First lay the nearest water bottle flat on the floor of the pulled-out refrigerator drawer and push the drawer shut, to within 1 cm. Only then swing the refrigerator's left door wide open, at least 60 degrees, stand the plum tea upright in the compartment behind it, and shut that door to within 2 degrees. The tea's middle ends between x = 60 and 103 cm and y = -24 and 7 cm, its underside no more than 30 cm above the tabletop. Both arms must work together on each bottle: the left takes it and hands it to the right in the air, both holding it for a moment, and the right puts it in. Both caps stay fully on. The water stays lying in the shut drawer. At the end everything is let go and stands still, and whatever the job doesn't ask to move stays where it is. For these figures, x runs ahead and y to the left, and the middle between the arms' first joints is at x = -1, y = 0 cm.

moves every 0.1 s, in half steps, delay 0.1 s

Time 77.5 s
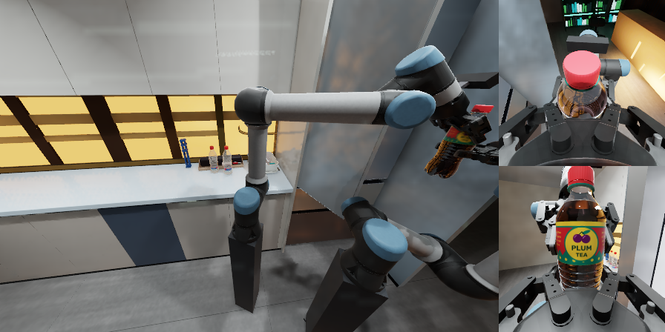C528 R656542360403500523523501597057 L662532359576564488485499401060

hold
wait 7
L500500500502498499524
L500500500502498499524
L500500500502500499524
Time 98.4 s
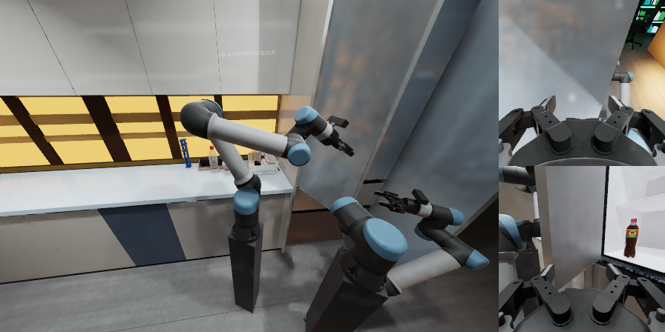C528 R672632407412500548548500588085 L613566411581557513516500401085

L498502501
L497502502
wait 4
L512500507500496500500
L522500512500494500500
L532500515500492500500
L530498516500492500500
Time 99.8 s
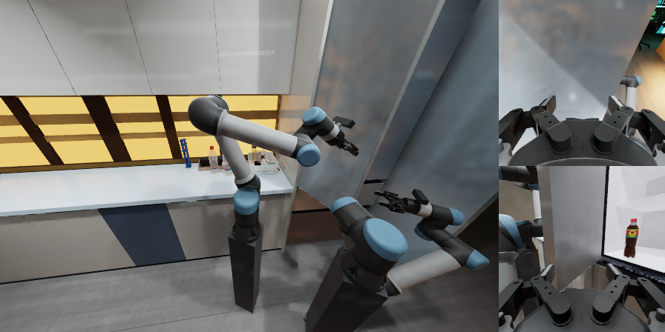C528 R672632407412500548548500588085 L620567415579558519523500403085

L529496519500492500500
L529496519500492500500
L529496519500492500500
L529498519500492500500
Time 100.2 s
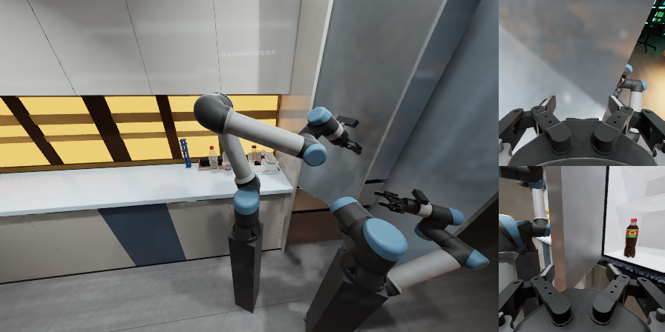C528 R672632407412500548548500588085 L625567418579558523528500404085

L531496521500492500500
L524496515499494498500
L524496518499494498500
L523496521500494500500
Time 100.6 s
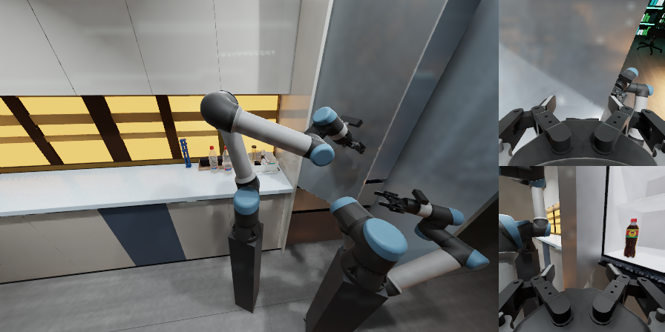C528 R672632407412500548548500588085 L629567421578558525531500405085

L528496524500492500500
L526496524502492499500
L526496524502492499500
L526496524500492500500
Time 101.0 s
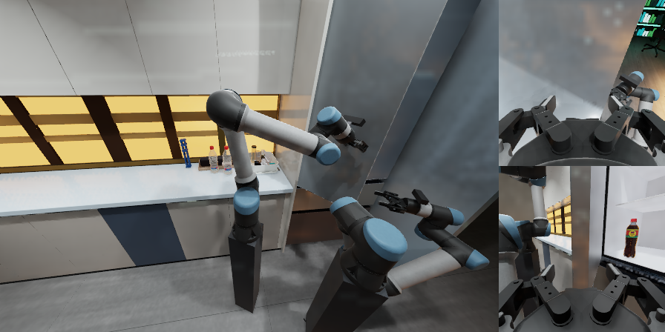C528 R672632407412500548548500588085 L634567425577558529535500406085

L528498524500492500500
L522498519499492498500
L521498520500492500500
L520496523500492500500
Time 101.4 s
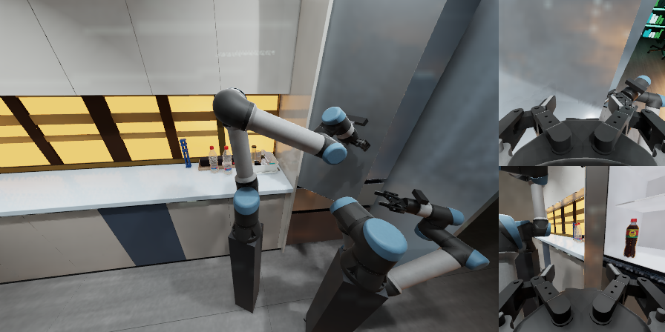C528 R672632407412500548548500588085 L638567428575558532539500408085

L523496528500492500500
L523498528499492498500
L522496529499492498500
L522496529502492499500
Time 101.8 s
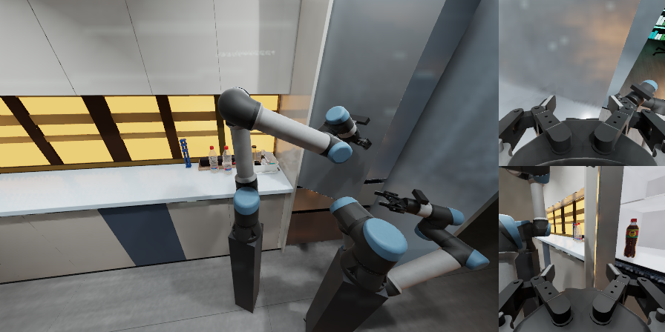C528 R672632407412500548548500588085 L642567433573558536544499410085

L522496529502492499500
L520498523500492500500
L518498524500492500500
L518498527500492500500
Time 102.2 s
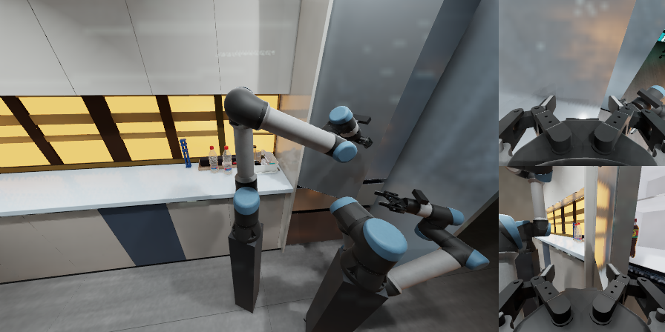C528 R672632407412500548548500588085 L645567437572558539548500412085

L518498531500492500500
L518498531500492500500
L518498531500492500500
L518498531500492500500
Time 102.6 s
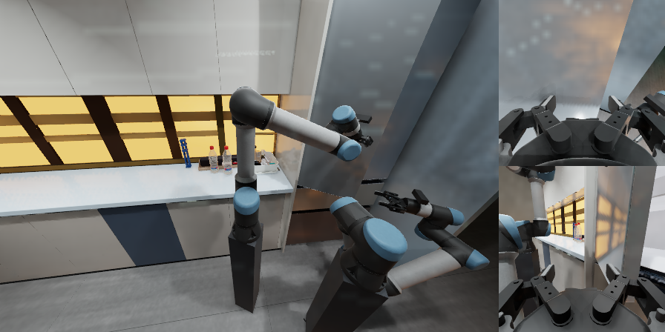C528 R672632407412500548548500588085 L648567442570558542552500414085

L518498531500492500500
L515498526500494500500
L513498527502494499500
L512498528500492500500
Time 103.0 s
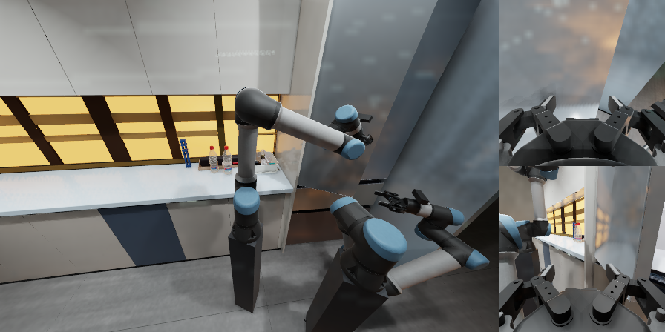C528 R672632407412500548548500588085 L651567447568558545555500416085

L512498533500490500500
L513498534500490500500
L513498534502492499500
L513498534500492500500
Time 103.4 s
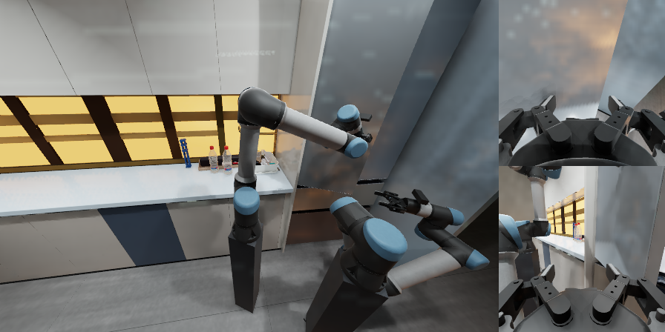C528 R672632407412500548548500588085 L653567453565558549560500420085

L513498534499492498500
L512498528499494498500
L509500528500494500500
L507498529500492500500
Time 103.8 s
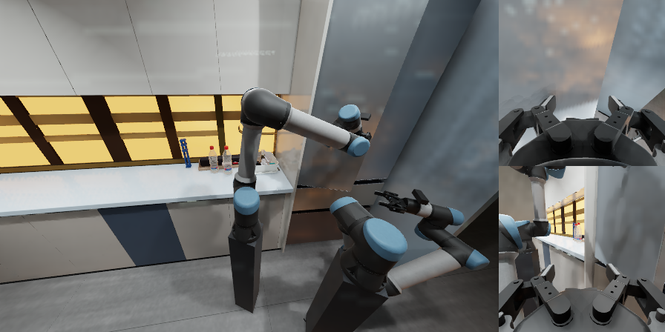C528 R672632407412500548548500588085 L655567458564558551563500422085

L507498536500490500500
L507498536502492499500
L507500536500492500500
L509500535500492500500
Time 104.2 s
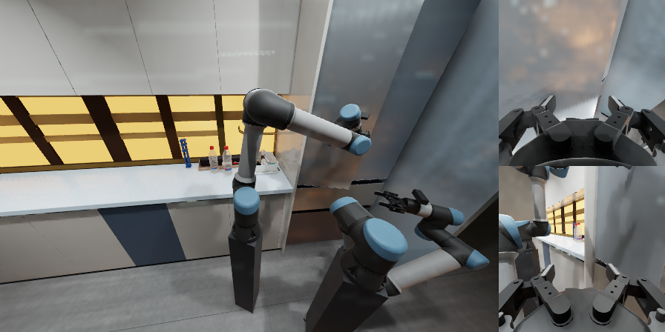C528 R672632407412500548548500588085 L656567463561557554566500425085

L509498535500492500500
L507498529500494500500
L503498527500494500500
L502500525500494500500
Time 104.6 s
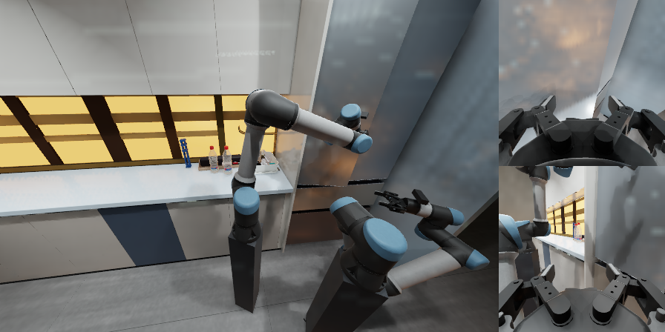C528 R672632407412500548548500588085 L657566468559558556569500428085

L502500525500494500500
L503500522500494500500
L502500521
L501500519500496500500
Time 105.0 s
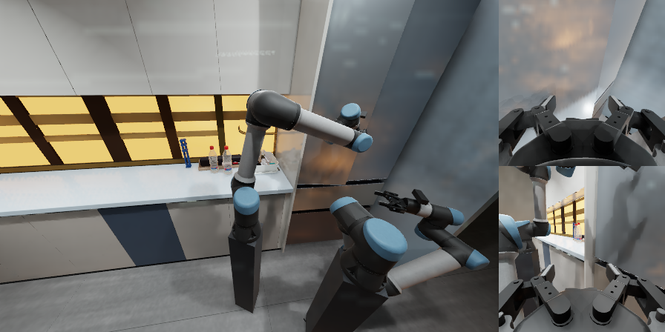C528 R672632407412500548548500588085 L657566472557558558572500430085

L502500518500496500500
L501498516
L503500515500496500500
L502500513
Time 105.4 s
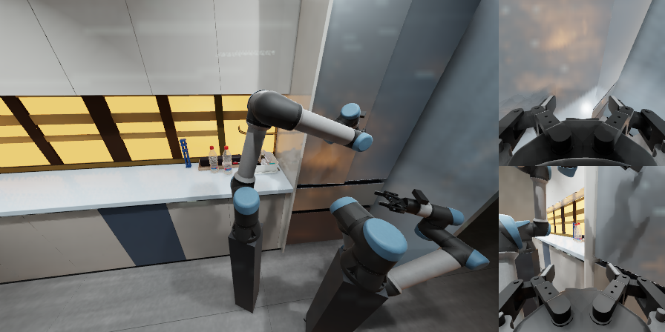C528 R672632407412500548548500588085 L657566475556558559573500431085

L503500512500496500500
L501498512
L501498512
L501500509
